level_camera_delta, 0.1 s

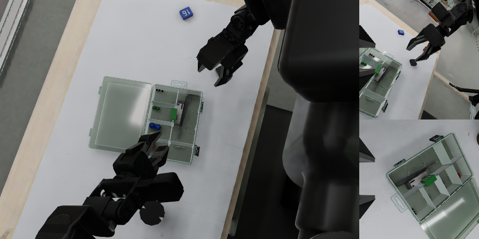R 80 1017 357, -33 89 -32, -73 -2 69, 49. L -47 897 156, 41 58 71, 39 59 -71, 31. Camera 1103, 0 97 23, 100 0 0

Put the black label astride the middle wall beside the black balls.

R526505522498517501501 L505501513511509507501
